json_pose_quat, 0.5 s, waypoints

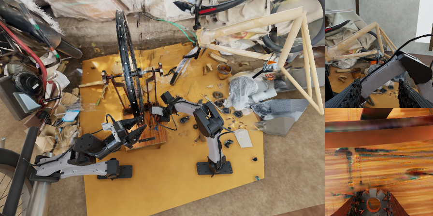R 320 31 39, -2 58 -82, 100 5 1, 27. L 95 80 439, 52 -84 19, -85 -53 0, 39. Camera -172 -4 958, 54 0 -84, -4 -100 -2
{"right": {"position": [0.320, 0.031, 0.039], "rotation": [0.217, -0.657, -0.690, -0.213], "gripper": 0.027}, "left": {"position": [0.095, 0.080, 0.439], "rotation": [0.374, 0.557, -0.312, 0.673], "gripper": 0.039}}

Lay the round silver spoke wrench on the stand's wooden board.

{"right": {"position": [0.316, 0.034, 0.026], "rotation": [0.218, -0.659, -0.689, -0.208], "gripper": 0.021}, "left": {"position": [0.091, 0.085, 0.454], "rotation": [0.387, 0.536, -0.308, 0.684], "gripper": 0.041}}
